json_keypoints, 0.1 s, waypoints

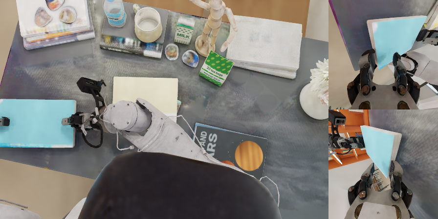R 238 311 67, -14 83 -54, 12 -53 -84, 45. L 198 517 73, 12 -55 -83, 17 -81 56, 47. Camera 185 7 1025, 15 3 -99, 19 -98 0
{"right": {"points": [255.8, 211.0, 131.3, 234.4, 327.6, 93.8, 242.4, 293.6, 39.4]}, "left": {"points": [183.7, 582.7, 172.1, 203.3, 489.7, 91.7, 191.9, 543.4, 54.2]}}

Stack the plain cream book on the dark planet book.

{"right": {"points": [261.4, 161.1, 152.2, 238.3, 278.5, 119.7, 246.0, 248.5, 65.7]}, "left": {"points": [192.3, 520.8, 187.7, 211.9, 427.0, 109.1, 201.7, 475.9, 72.5]}}
